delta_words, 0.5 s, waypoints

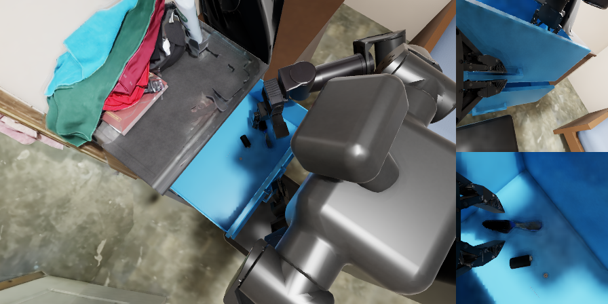R 148 999 396, 0 100 0, -97 0 -25, 62. L 189 973 151, 1 64 77, 65 58 -49, 15. Camera 835, 0 96 27, 100 0 0

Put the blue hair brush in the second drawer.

R down 12 away 1 tipaway 0 open 1 L right 4 down 1 near 2 tipaway 0 close 11
